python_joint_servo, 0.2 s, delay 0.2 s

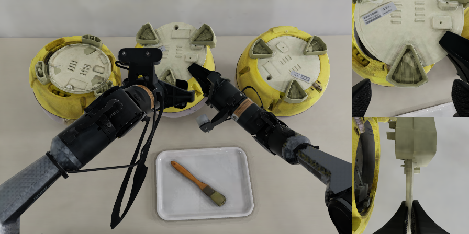R joints 25 98 -48 -27 -52 -88, 403 -26 271, 71 71 4, -23 18 95, 4. L joints -46 88 -83 20 52 -46, 341 44 296, 63 -23 -74, -16 -97 16, 83. Camera -3 -11 863, 44 4 -90, 2 -100 -4
right.servo_j([0.433, 1.705, -0.835, -0.478, -0.902, -1.529])
right.gripper.move(0.004)
left.servo_j([-0.803, 1.530, -1.445, 0.358, 0.901, -0.805])
left.gripper.move(0.083)

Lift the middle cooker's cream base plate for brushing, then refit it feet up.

right.gripper.move(0.000)
left.servo_j([-0.764, 1.607, -1.428, 0.342, 0.816, -0.769])
left.gripper.move(0.084)
